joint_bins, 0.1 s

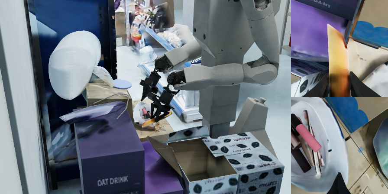R joints 19 -12 21 104 36 -31 26, 421 -52 80, 60 32 -73, 73 -59 34, 0. L joints -21 3 -11 -108 31 40 -43, 427 190 93, 56 21 -80, 35 -94 0, 29. Camera 910 1718 998, -25 -86 -44, -96 28 0

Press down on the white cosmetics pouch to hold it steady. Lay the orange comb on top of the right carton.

128 127 128 130 128 127 129 0 128 129 128 127 128 129 129 71
